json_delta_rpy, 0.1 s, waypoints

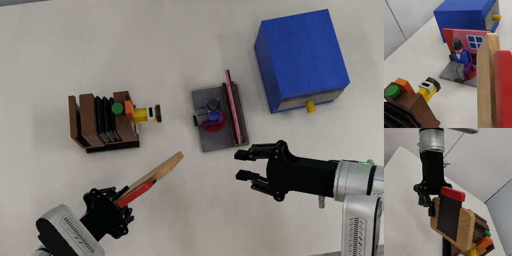R 286 -77 210, 35 83 -42, 77 0 64, 29. L 280 122 110, 54 -55 -64, -83 -49 -27, 11. Camera 168 24 921, 26 -4 -97, -14 -99 0

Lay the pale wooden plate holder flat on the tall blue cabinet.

{"right": {"position": {"x": -0.7, "y": -0.1, "z": -0.6}, "rotation": {"roll": -0.3, "pitch": -0.4, "yaw": -0.1}}, "left": {"position": {"x": 25.2, "y": -31.3, "z": 14.0}, "rotation": {"roll": 1.6, "pitch": -10.3, "yaw": -15.0}, "grip": 0.00}}
